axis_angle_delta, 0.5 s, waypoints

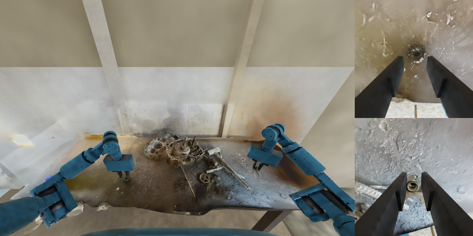R 514 -497 77, 1 0 -100, -53 -85 -1, 21. L 470 326 59, 0 0 -100, 0 -100 0, 35. Base. Camera 53 2 697, 87 0 -49, 0 -100 0

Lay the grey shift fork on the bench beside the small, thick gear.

right position: 0.1 0.1 0.0; rotation: 0.82 -0.30 0.48 0.2; gripper: 1.4
left position: -0.2 -3.8 0.8; rotation: -0.92 0.08 0.38 8.1; gripper: 3.0
base: 0.0 0.0 0.1
